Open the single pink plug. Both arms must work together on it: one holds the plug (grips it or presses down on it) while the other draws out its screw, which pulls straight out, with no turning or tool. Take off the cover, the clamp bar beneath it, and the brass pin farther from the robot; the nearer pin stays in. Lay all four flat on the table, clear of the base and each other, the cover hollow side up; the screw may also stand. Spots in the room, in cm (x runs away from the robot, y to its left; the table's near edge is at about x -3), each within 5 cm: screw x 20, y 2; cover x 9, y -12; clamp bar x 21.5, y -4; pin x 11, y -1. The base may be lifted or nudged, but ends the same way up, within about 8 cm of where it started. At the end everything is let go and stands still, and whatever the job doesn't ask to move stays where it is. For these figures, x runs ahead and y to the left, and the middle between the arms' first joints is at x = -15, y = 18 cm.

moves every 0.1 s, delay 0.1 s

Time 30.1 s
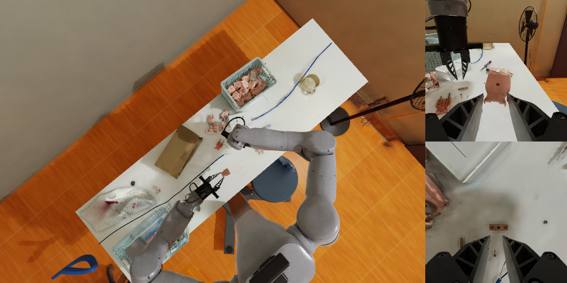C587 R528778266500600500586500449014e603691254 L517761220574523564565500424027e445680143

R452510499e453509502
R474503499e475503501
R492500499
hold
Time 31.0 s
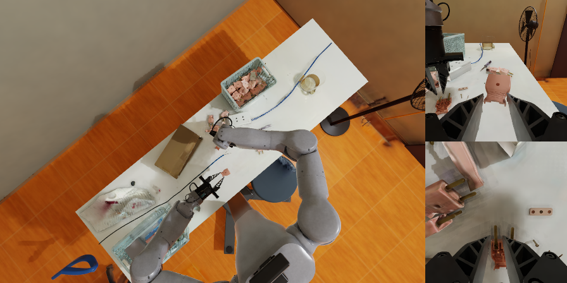C587 R514781267499600500585500448014e589694255 L517761220574523564565500424027e445680143

R500512499
R500509499
R501505498
R500502499
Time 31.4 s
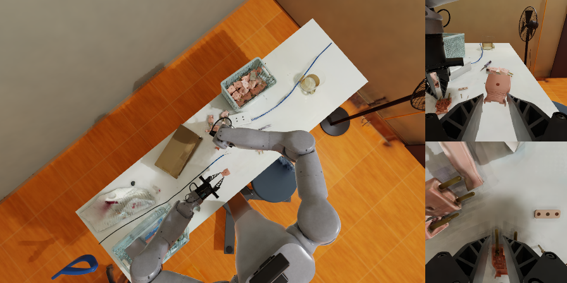C587 R514785267499600500585500448014e588695255 L517761220574523564565500424027e445680143

hold
R500501500500501499487
R501501500500501499487
R500500500e502505497
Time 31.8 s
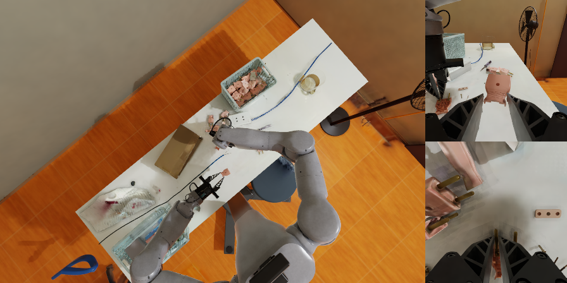C587 R514785267500600500585500447003e588696254 L517761220574523564565500424027e445680143

Re502505497
R499498498
R500496499
R501492500
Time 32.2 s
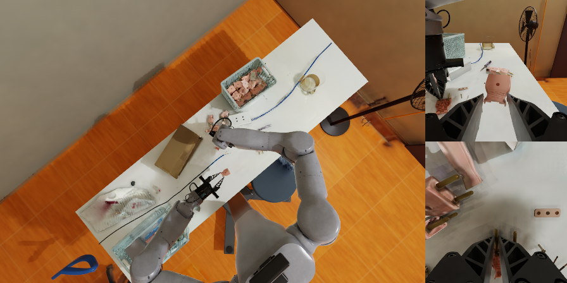C587 R514785266500600499585500447003e588696254 L517761220574523564565500424027e445680143

R501488501
R500483502
R499479503
R499486504
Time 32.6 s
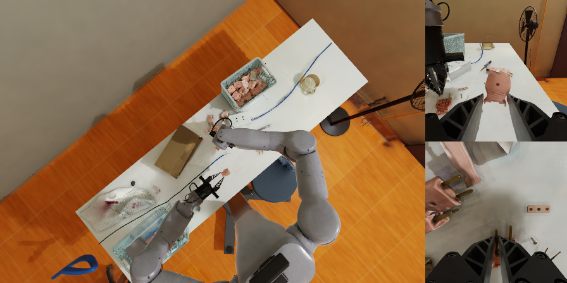C587 R515780266501600499585499448003e589695255 L517761220574523564565500424027e445680143

R499494503
R500498502
R500498501
R500498501
hold
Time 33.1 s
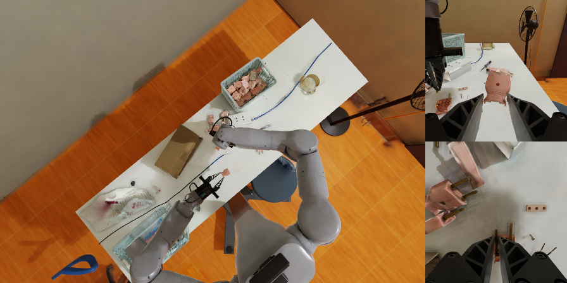C587 R514778266500600499585499447003e589694255 L517761220574523564565500424027e445680143

hold
hold
hold
R503501498e504500500
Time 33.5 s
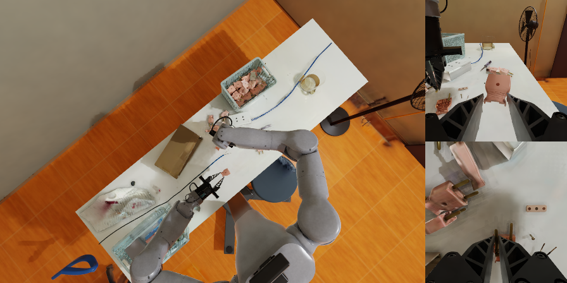C587 R514778267500600500585500447003e590694255 L517761220574523564565500424027e445680143

R514504491501499500498e515500499
R527508481e528499497
R540510470e538496496
R548509462500499499498e544493494
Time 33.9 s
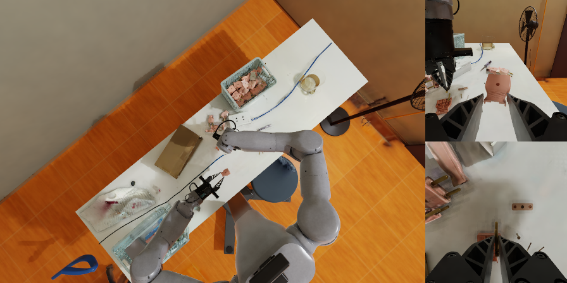C587 R520779261499600501585501448003e597694254 L517761220574523564565500424027e445680143

R551505458e544490492
R548501459499498499498e540488492
R539499466e532488493
R526498478e520491495
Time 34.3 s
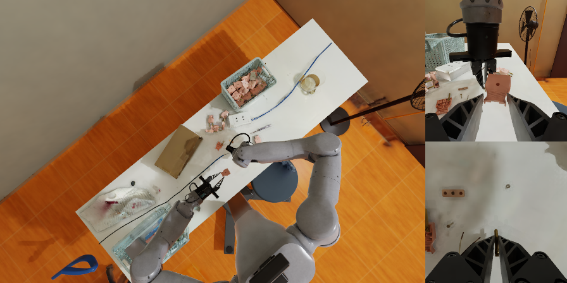C587 R538780246499600501586501449003e611690252 L517761220574523564565500424027e445680143

R512499491e509495498
R504500498
hold
hold
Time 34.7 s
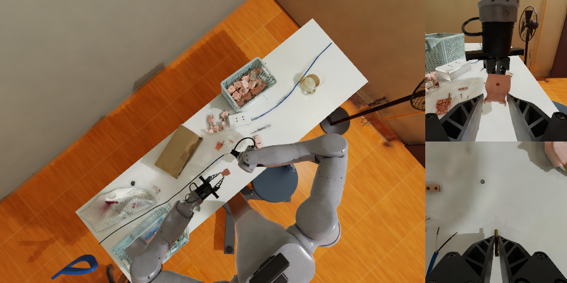C587 R542780242500600500586500449003e615689251 L517761220574523564565500424027e445680143

hold
R500510500 L500500500506501505500
R500519500 L500500500511503509500
R501516499 L500499500517505514500
R501507498 L499500500521506518500
R500502499500500500516 L499500500524507520500e500507486
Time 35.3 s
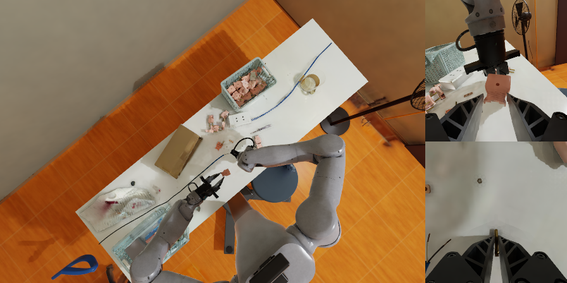C587 R543784242500600500586500449003e615690250 L517761220574523563558527423027e445680143

R500501499500500500516 L500499500526507522500e500508485
R500501500500499500512 L499499501527507522500
R500500500 L498501499526507523500
R500495500 L497502499526507523500
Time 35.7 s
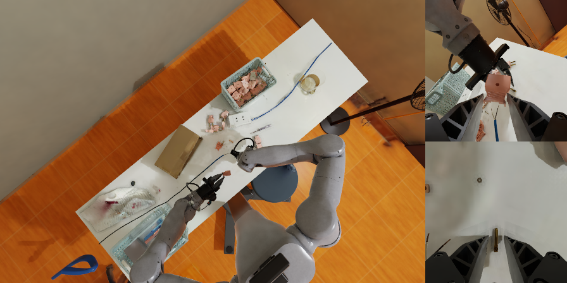C587 R543785242500600500586500449018e615690250 L517760221574522563532571437027e445683139

R500491500e504500498 L498501499526507523500
R497490499497501503530e508499496 L498501499526507523500
R494492496493502506530 L499500499527508522500
R492490494490502508518 L501500499527508522500
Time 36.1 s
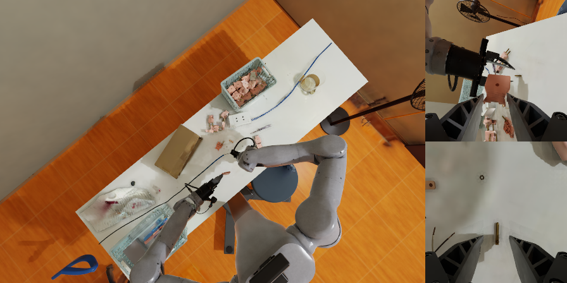C587 R541782241497600497586501449038e616690250 L516760221574523564497595470027e445683137

R489487493489503510500 L500502499526508523500
R485483492488504511500 L500502498526508523500
R483480490488503511500e513501491 L499501499526508524500
R482479490488503511500e513508488 L499501499526508524500
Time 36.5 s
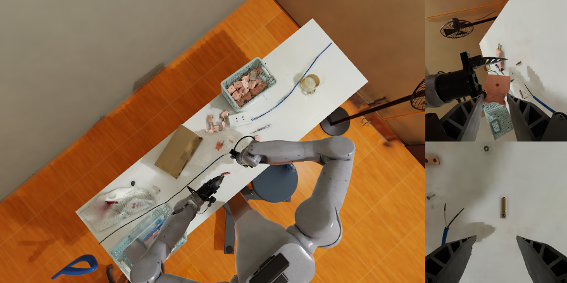C587 R535776237482596480584504445048e621688248 L517760220574522564462592511027e445683138

R483481486487503511500 L500500499526508523500
R491489491492502506500 L500501499515505513500
R492492491493502505500 L499502499512504511500
R489489491492502507500e505523480 L498502500516505514500
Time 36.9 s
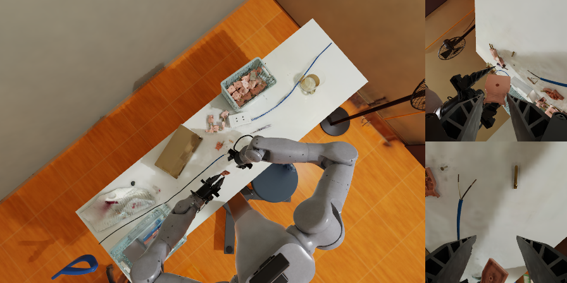C587 R530769233470590468581507442048e625693243 L517760220574522564443571541027e445682140

R488489491492502507500e503524479 L499501500515505514500
R493494492494502504500 L499501500509503509500
R494494494494501505500 L500500500510503509500
R494493496493501506500e501517482 L501500499513504511500
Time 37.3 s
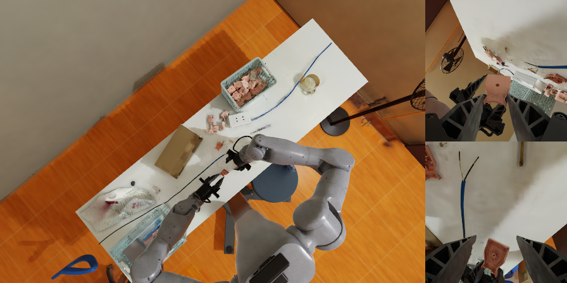C587 R526765230462584461579508440048e626700236 L516761220574523564435551557027e445682141

R494495496494502505500e500519481 L500500500512504510500
R494496495495502504500 L500500500509503508500
R496496496495501504500 L499501500508502507500
R498498499497501502500e497513486 L500501499505501504500
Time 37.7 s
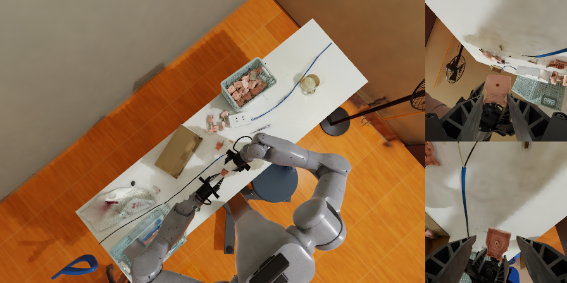C587 R524762229456578455578508438048e626705231 L517760220574522564433532567027e445681143

R498498499497501502500e496516484 L500501500506502506500
R495496497496501504500 L500501500510504510500
R495496498495502505500 L499500500512504511500
R497498499497501503500e496513485 L499500500508502507500
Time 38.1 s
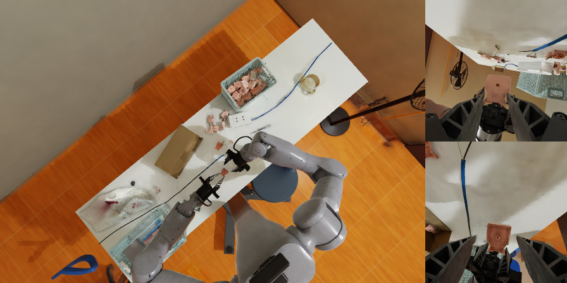C587 R523761228452574452577508436048e625710226 L517761220574522564433515572027e445681144

Re494514484 L499500500506502506500
R498498499 L500500500508503507500e500505491
L500500500506502504500e500505491
L498501501
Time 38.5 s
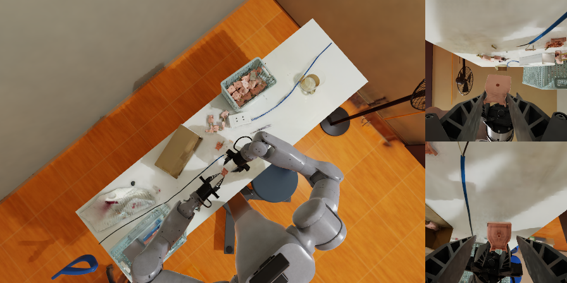C587 R522761228451572451576508436048e623713222 L517760220574522563435501576027e445681143

hold
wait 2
R498503497
R496507495
R496508493
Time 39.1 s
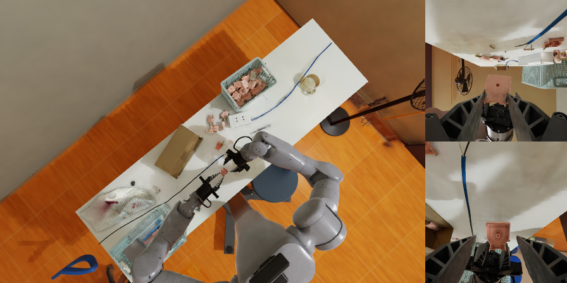C587 R522762227451572451576509436048e623713222 L517761220574522563435500576027e445682142

R496507494501501500500e495509489
R497506496e495509489
R496503495
R497504497
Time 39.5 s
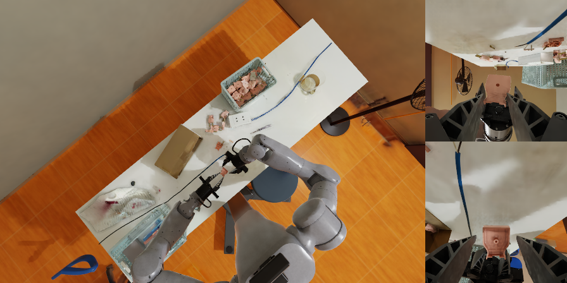C587 R520764225450573452576509435048e622716219 L517761220574522564435500576027e445682142

R498504497
R498504497
R498504498501501500500
R498503498501501500460
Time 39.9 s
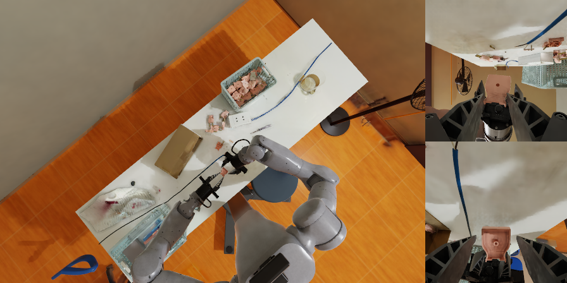C587 R520765225450573453575510435048e621716218 L517761220574522564435500576027e445682142

R500501498500500499460
R500500499500500499466
R500500499500500500468
R500501499500500500468
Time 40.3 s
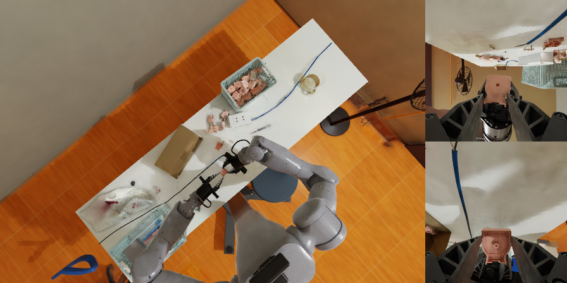C587 R519766224450573454575510434033e621717218 L517761220574522564435500576027e445682142

R500500499500500500469e498503497
hold
hold
hold
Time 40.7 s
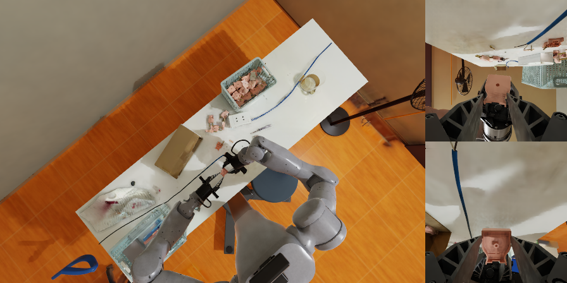C587 R519766224450573454575510434033e621717217 L517761220574522564435500576027e445682142

hold
L500500500500500500529
L500500499500500500529
L498499498500500500519
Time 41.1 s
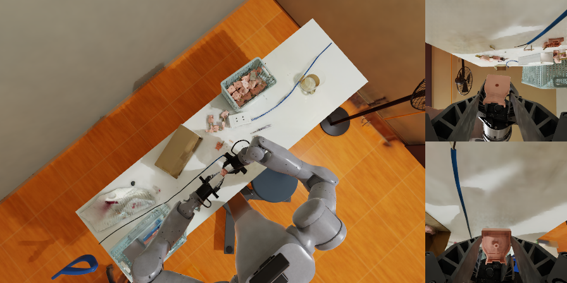C587 R519766224450573453575510435033e621717217 L517761220574522564435500576044e445682142

L496499497
L497499497e499502490
L499500498e499502491
hold
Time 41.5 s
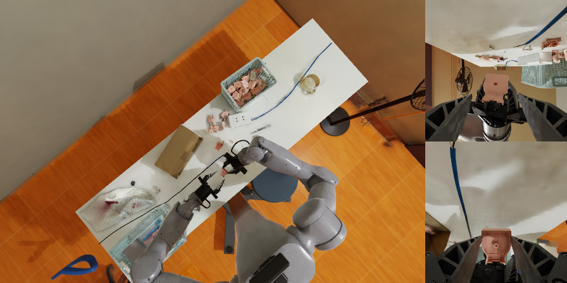C587 R519766224450573453575510435033e621717217 L515760220574522564435500576055e445682140

hold
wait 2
R507507505502500496490e502496505
R529521519509502485490e511485516
R556533539517506473490e521470529
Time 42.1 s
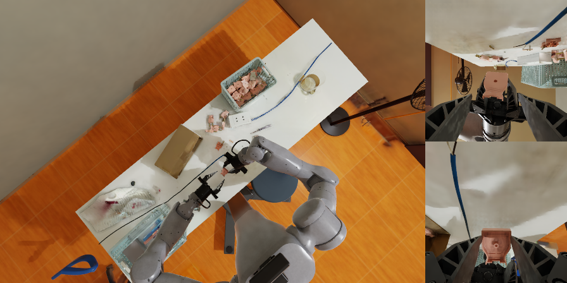C587 R522768226454577456575507434033e622715219 L515760220574522564435500576055e445683140

R577533556524508466490e525457536
R586523566528508466490e524451536
R577509562526506473490e519454529
R552501542518504483490e512467518
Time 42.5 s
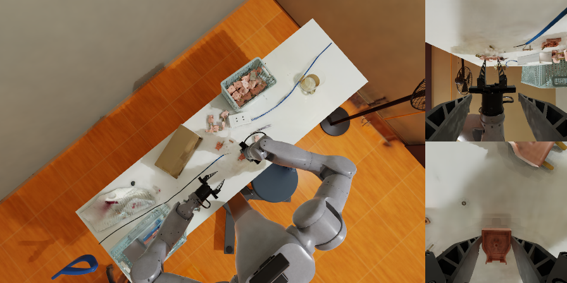C587 R551780248490599489567499426033e630701230 L516760219574522564435500576055e445683140

R523499518508501492490e505485508
R506499504
hold
hold
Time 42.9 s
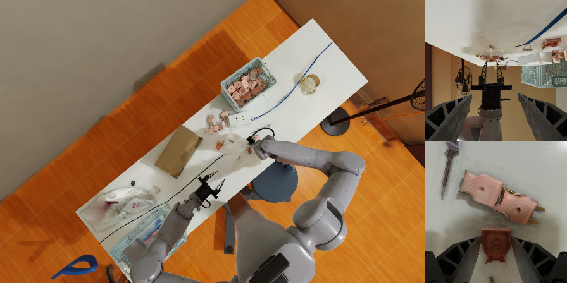C587 R560779255500600501566500425033e633695234 L516760219574522564435500576055e445683140

hold
R500509500
R500519499
R500515499
R500507499
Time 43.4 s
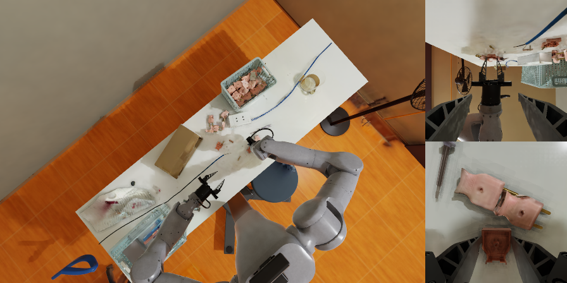C587 R561783255501600501566500425033e632696233 L516760219574522564435500576055e445683140

R499501501500500501515
R500501500500500500515e500495505
R501500500499501500512e500494506
R501499502
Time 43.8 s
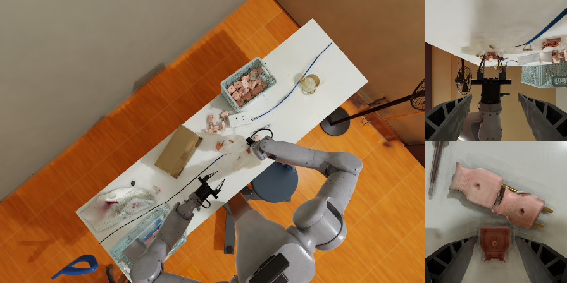C587 R560784255500600500566500425045e632696233 L516760219574522564435500576055e445683140

R500495502
R500491499
R500480499
R500473499
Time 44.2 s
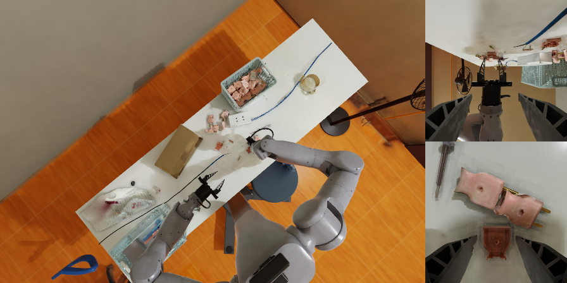C587 R560781255500600500565500424046e632694235 L516760219574522564435500576055e445683140

R500461501
R501454501e507464515
R501470502e504473511
R502489504
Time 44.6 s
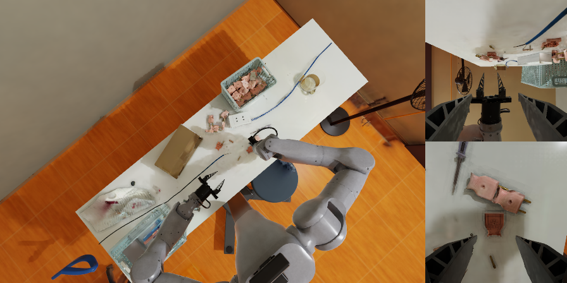C587 R560767255500600499565500424046e635686238 L516760219574522564435500576055e445683140

hold
hold
hold
hold
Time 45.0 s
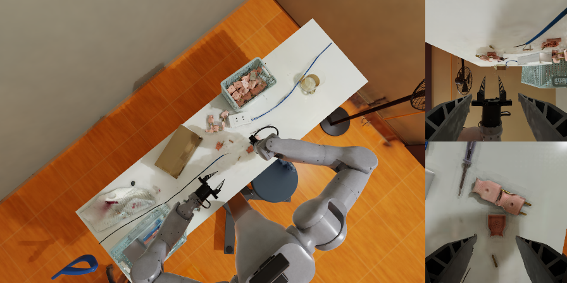C587 R560766256500600500565500424046e635683239 L516760219574522564435500576055e445683140

hold
hold
hold
hold
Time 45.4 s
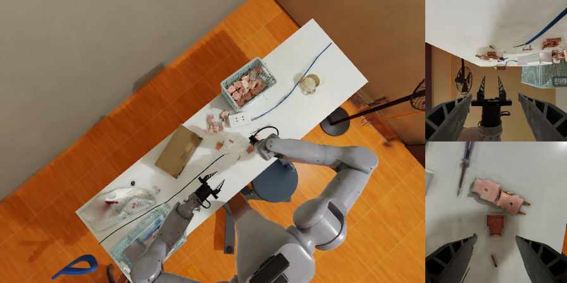C587 R561766255500600500565500424046e635683239 L516760219574522564435500576055e445683140

hold
hold
hold
hold
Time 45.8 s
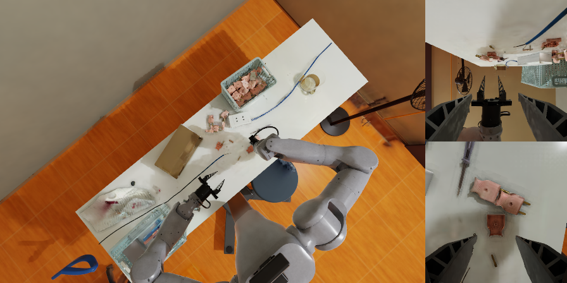C587 R561766255500600500565500424046e635683239 L516760219574522564435500576055e445683140

hold
hold
hold
hold
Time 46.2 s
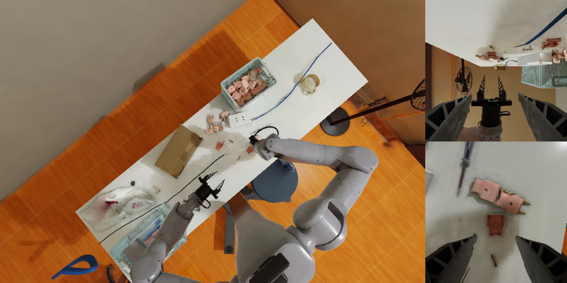C587 R561766255500600500565500424046e635683239 L516760219574522564435500576055e445683140

done
